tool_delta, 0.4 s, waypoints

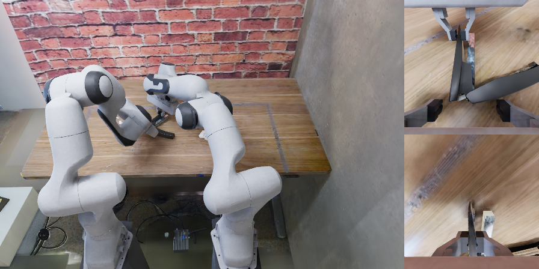R -227 1070 1130, -21 94 -26, 78 0 -63, 10. L -290 1082 1021, 25 92 32, 76 1 -64, 77. Camera 1113, 0 74 67, 100 0 0

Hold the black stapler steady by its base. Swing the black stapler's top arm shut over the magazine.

R500500500500500500490 L544498522500500498499
